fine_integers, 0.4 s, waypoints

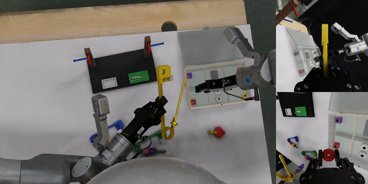R 329 -191 118, 3 58 -81, 3 -81 -58, 27. L 291 -61 204, 68 -71 -16, -33 -49 80, 8. Camera 133 11 1190, 19 -2 -98, -8 -100 0
32904,-19100,11756,-25188,-220,-489,2700,29088,-6100,20395,18348,1340,10014,793

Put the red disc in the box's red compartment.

32622,-18972,9706,-25186,-209,-438,0,29078,-6109,20411,18343,1332,10010,0
